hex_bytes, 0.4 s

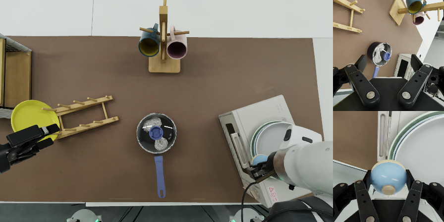R 306 585 -100, 9 99 -14, 92 -3 40, 64. L -303 504 -5, 58 71 40, 58 -70 41, 87. Camera 864, 1 99 12, 100 -1 0

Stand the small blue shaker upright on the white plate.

801BB981C8057FF807B88800800800800800800000
